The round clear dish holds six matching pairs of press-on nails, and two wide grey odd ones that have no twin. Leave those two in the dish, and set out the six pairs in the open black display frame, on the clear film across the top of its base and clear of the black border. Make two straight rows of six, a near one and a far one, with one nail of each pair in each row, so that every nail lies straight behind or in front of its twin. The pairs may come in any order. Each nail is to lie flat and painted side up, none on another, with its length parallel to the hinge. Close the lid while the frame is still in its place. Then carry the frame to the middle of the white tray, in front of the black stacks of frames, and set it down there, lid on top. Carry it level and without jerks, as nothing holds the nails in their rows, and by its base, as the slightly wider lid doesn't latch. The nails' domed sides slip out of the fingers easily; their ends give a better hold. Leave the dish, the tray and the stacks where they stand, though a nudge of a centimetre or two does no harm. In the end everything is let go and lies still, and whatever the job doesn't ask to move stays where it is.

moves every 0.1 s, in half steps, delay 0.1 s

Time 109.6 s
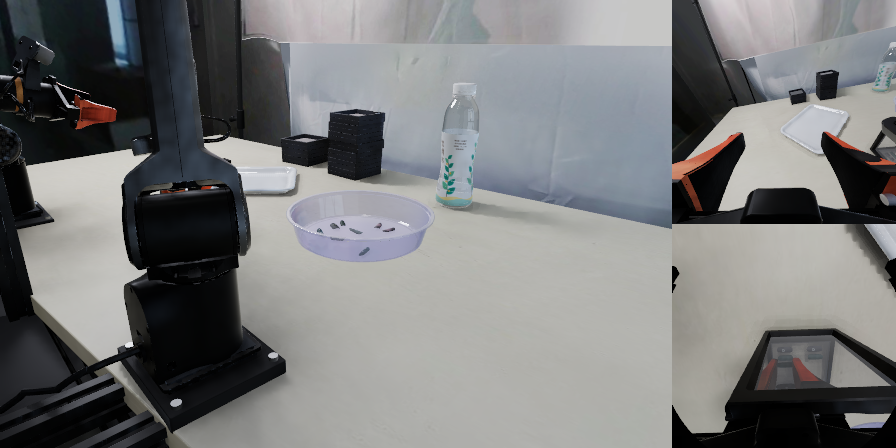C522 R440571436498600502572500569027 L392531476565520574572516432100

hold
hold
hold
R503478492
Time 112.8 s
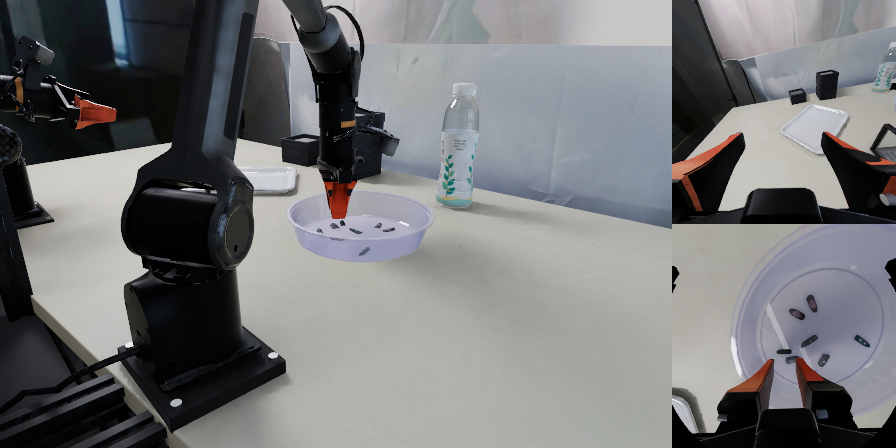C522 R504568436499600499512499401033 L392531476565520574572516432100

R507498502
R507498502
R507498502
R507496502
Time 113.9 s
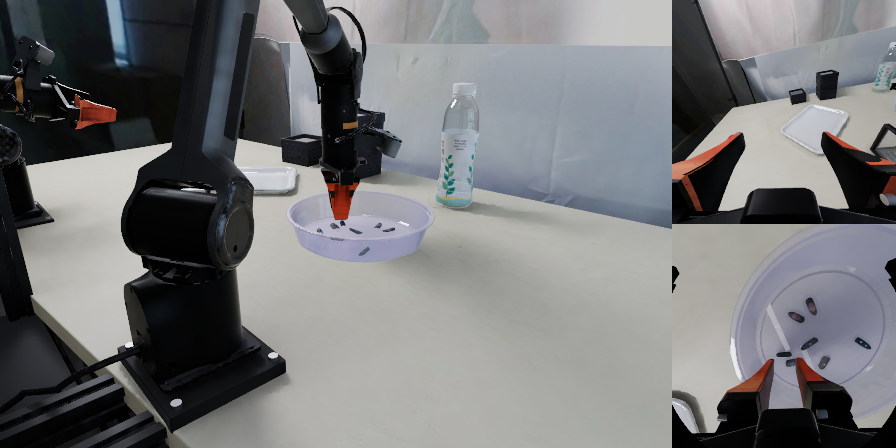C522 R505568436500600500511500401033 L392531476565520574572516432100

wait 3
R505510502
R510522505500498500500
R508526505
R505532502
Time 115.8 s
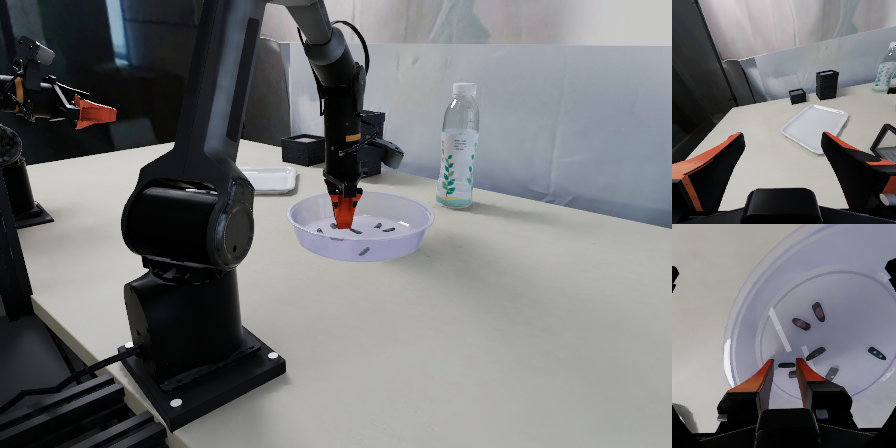C522 R506573437500600501511501401033 L392531476565520574572516432100

R499506498
R499506498
R500506500
R499498498
R497492499
R497492499
R495492498
R496496501
R496500501
R496502501
R496506500
R495506498
R495504498
R496504500
R496504500
R496504500
R497504499
R497504497
R497504497
R497504499498500501485
R499504498500500500485
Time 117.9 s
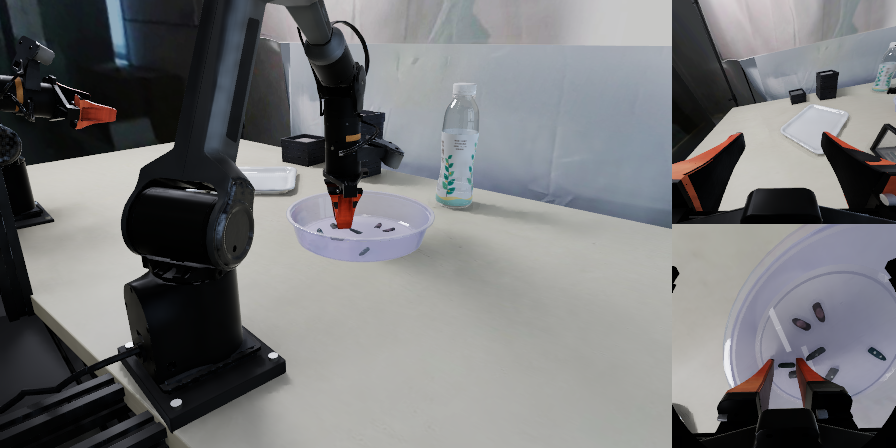C522 R506573436500600501511501401026 L392531476565520574572516432100

R497504499500500500492
R496504501
R496504501
R498504501
R496492501
R494478500
R494462500503486501500
R491446499504472500500
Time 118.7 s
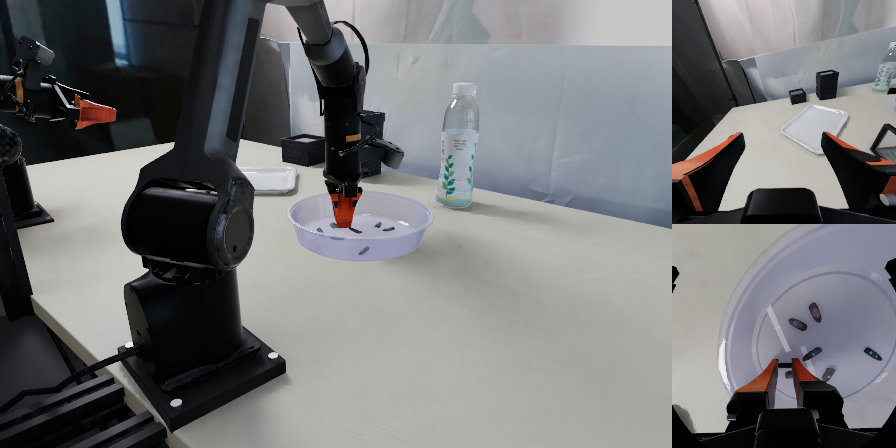C522 R506573436500600500513500401021 L392531476565520574572516432100

R485424501506448498500
R481410501507434497500
R463416497509424496500
R451424495510422498500
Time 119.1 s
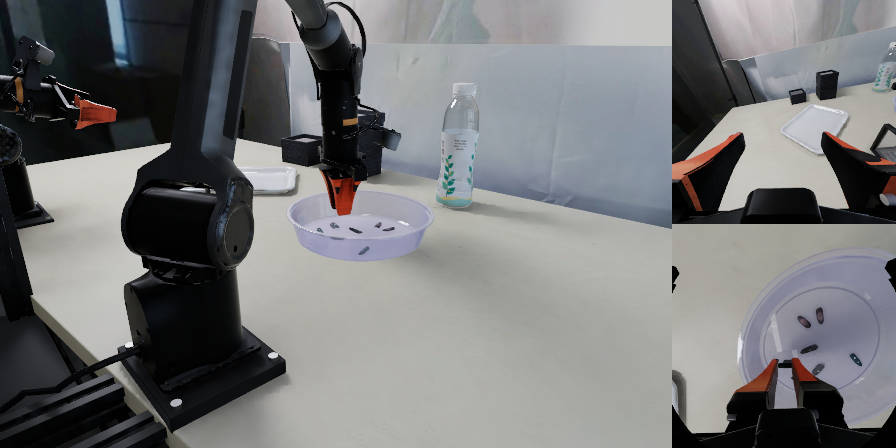C522 R505566436501600502539502408021 L392531476565520574572516432100

R435444493510420498500
R426460492510420498500
R422472493510422498500
R424476497512422498500
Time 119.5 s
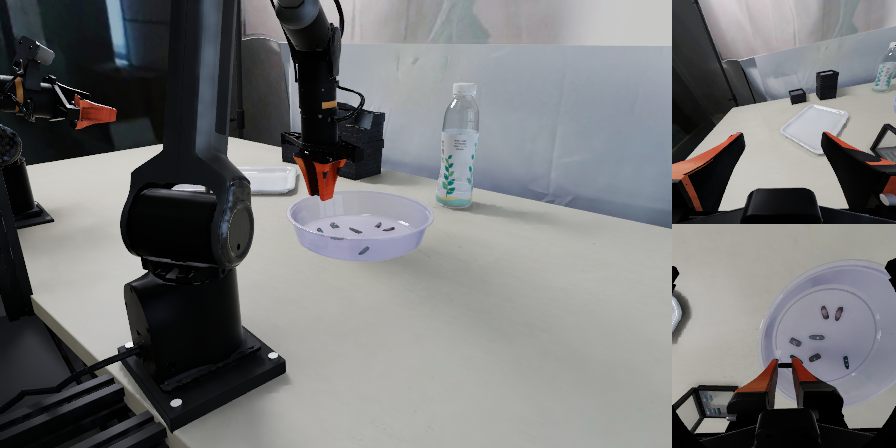C522 R495560434500600504575503434021 L392531476565520574572516432100

R425476501515422499500
R425476501516422498500
R423476502516422498500
R423476502515422499500
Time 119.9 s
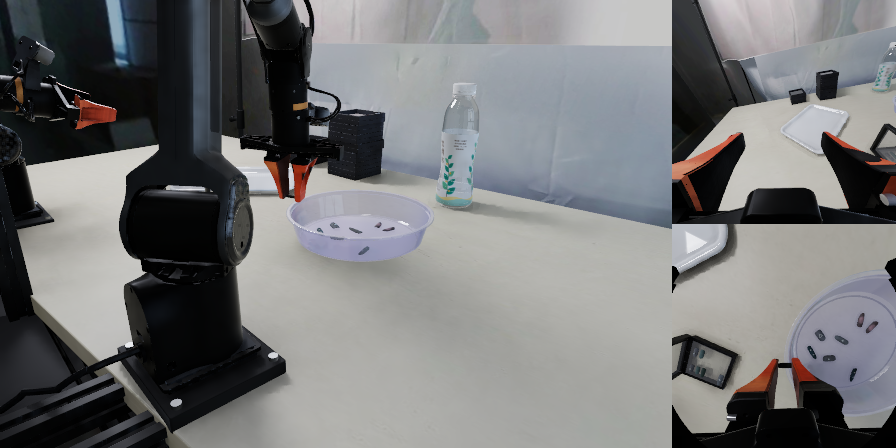C522 R483560433498600507596504474021 L392531476565520574572516432100

R424476503515422499500
R423476502515422501500
R422480504515420501500
R423484506515420501500
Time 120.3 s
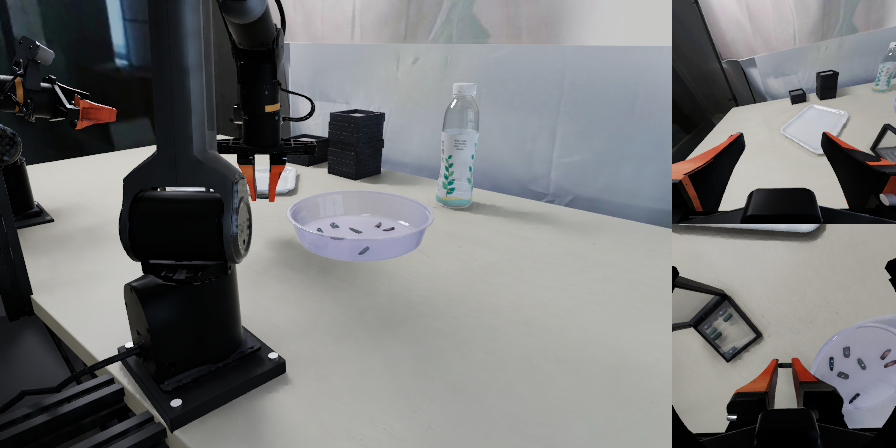C522 R471560432494599509598504518021 L392531476565520574572516432100

R427496515515422501500
R431504520515422501500
R438518528513442501500
R443528530511460500500
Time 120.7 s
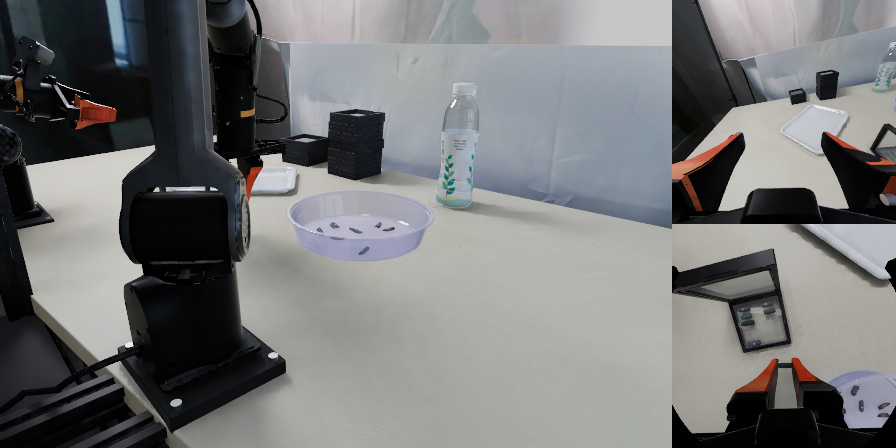C522 R458563433490599510578502563021 L392531476565520574572516432100

R455522532509482501500
R465512531508492503500
R478496526508498503500
R485486521508500503500
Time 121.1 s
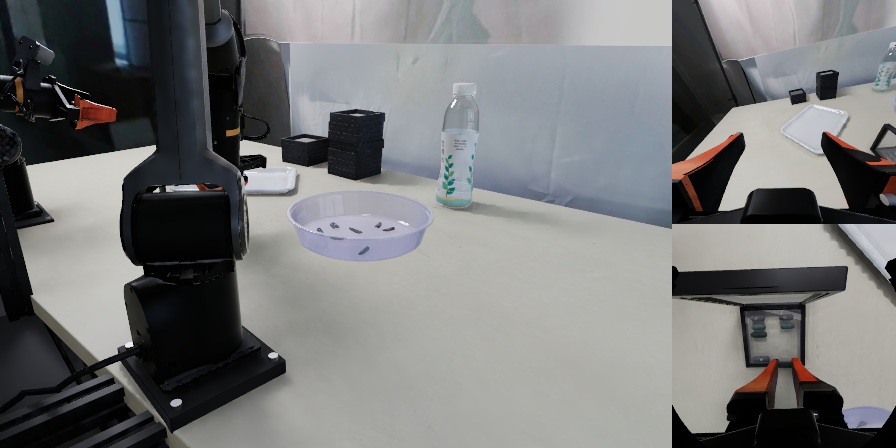C522 R453569435489599509572502570021 L392531476565520574572516432100

R490480519508502503500
R491480516508502503500
R491480516508502503500
R491480516508502503500
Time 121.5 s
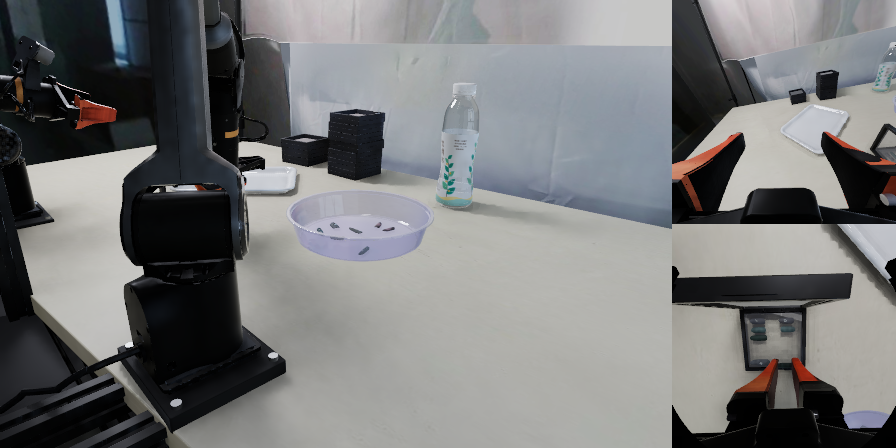C522 R453569436489599509572502570021 L392531476565520574572516432100

R494482513507502502500
R495484510
R498488505
R499492503
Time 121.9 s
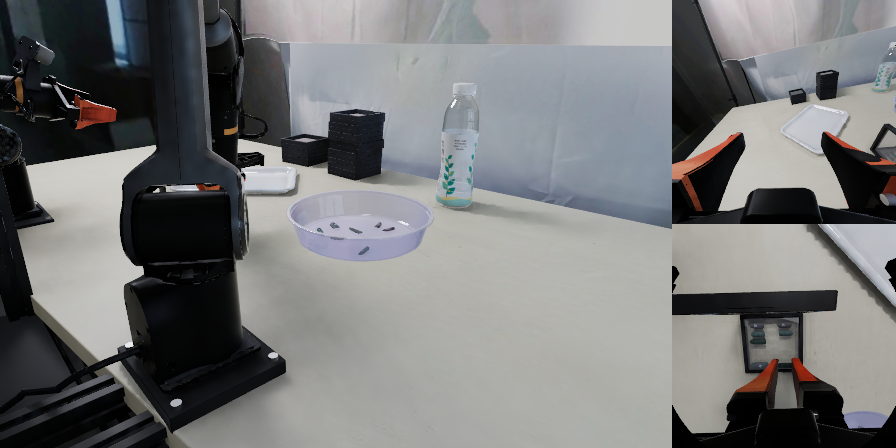C522 R452568437488599511572500569021 L392531476565520574572516432100

R500496500
hold
hold
hold
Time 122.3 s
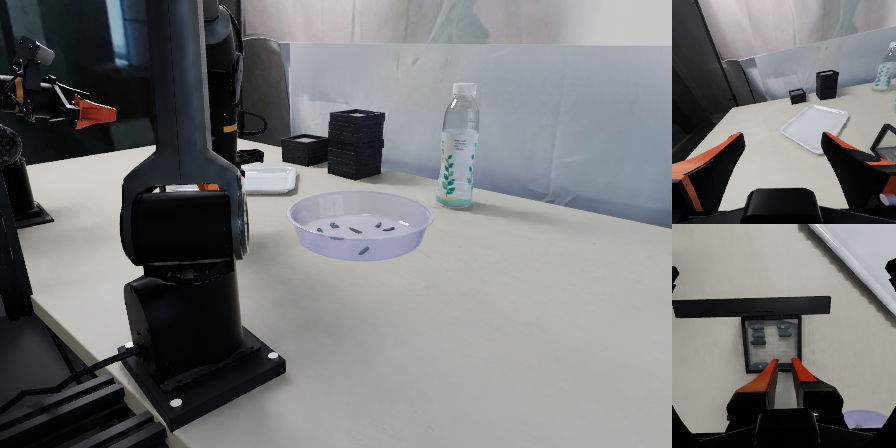C522 R452567438488598513572500569021 L392531476565520574572516432100

hold
R493500509494500496500
R486498518488500492500
R479502523482500486500
R479512517476500483500
R486520508479500485500
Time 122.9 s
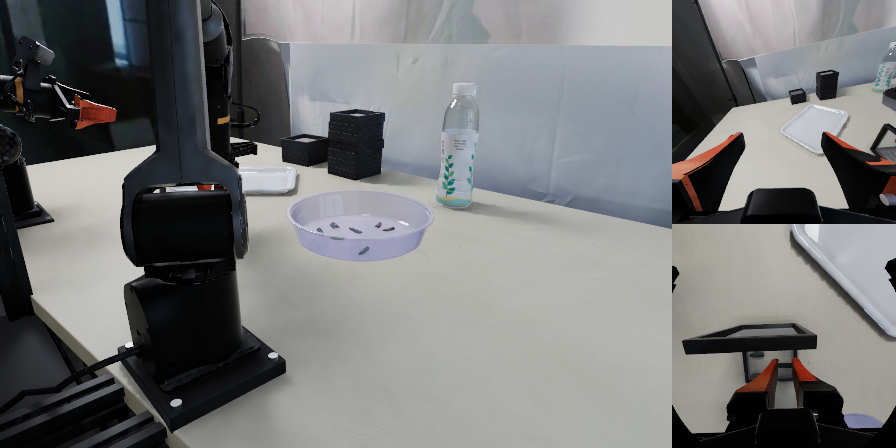C522 R449565443492599511573499569021 L392531476565520574572516432100

R493522503482500488500
R500522496486500492500
R503522492490500495500
R505522492492500497500
